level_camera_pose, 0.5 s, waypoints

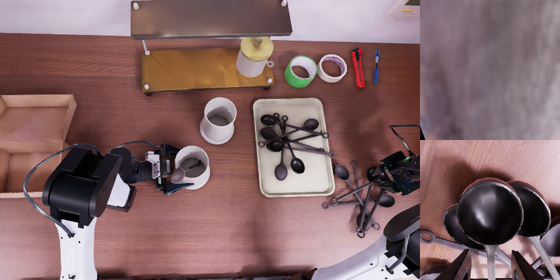R 524 816 138, -12 99 -5, 42 0 -91, 33. L -15 813 164, 99 4 9, 9 0 -100, 84. Camera 864, 5 96 29, 100 -5 0
R631704285488599495542500409033 L496703291599504509509500400084

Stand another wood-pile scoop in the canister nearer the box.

R630706284487599494543500410032 L496703291599504509509500400070
